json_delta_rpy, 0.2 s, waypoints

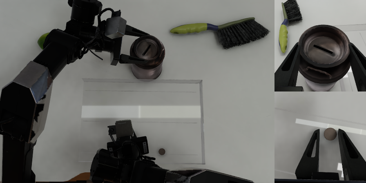R 205 46 15, 70 12 -70, 17 -99 -1, 29. L 406 -7 151, -10 -96 -26, -99 10 0, 67. Camera 103 1 876, 25 1 -97, 0 -100 -1

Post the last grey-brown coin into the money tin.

{"right": {"position": {"x": 0.2, "y": 0.0, "z": 0.0}, "rotation": {"roll": 0.0, "pitch": -0.1, "yaw": 0.0}, "grip": 0.27}, "left": {"position": {"x": 0.1, "y": 0.1, "z": 0.1}, "grip": 0.62}}
